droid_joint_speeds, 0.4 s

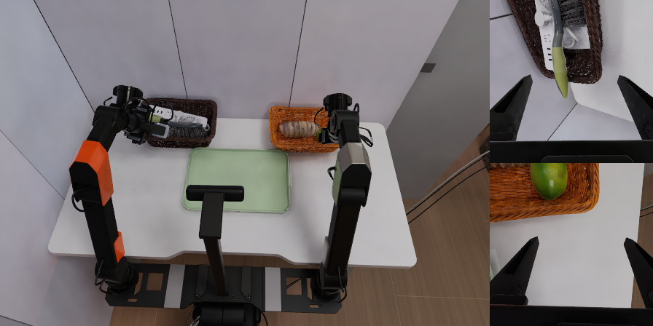R joints 0 112 -112 60 -16 -3, 418 -374 175, 44 -28 -85, -7 -96 28, 95. L joints -9 108 -111 53 0 98, 429 269 204, 58 -8 -81, -78 25 -58, 95. Camera -305 -75 1090, 56 1 -83, 3 -100 0

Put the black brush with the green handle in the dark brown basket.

[0.00, 0.00, 0.00, 0.00, 0.00, 0.00, 0.00, -0.01, -0.01, 0.01, 0.02, 0.02, 0.01, 0.00]
